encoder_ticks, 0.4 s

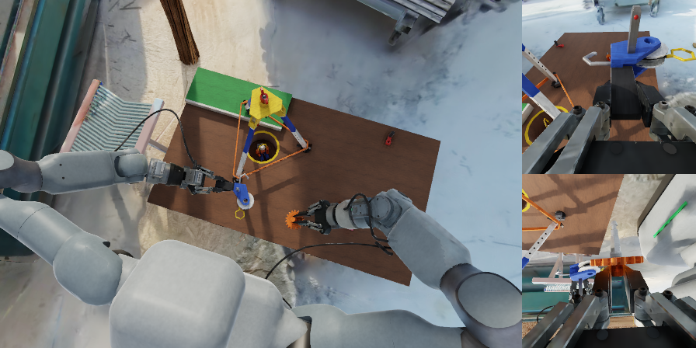R joints -98 -43 31 119 -118 -24 41, 270 -139 449, -21 68 -71, -96 -28 1, 14. L joints -37 -16 118 -114 -50 -26 22, 315 88 384, 17 -91 -38, -99 -15 -7, 24. Camera 115 -83 1541, 23 7 -97, 30 -95 0
938,1558,2399,3400,708,1778,2517,14,1626,1865,3386,754,1480,1750,2300,24

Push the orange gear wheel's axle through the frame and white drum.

850,1579,2514,3372,752,1751,2547,0,1626,1865,3386,754,1480,1750,2300,0
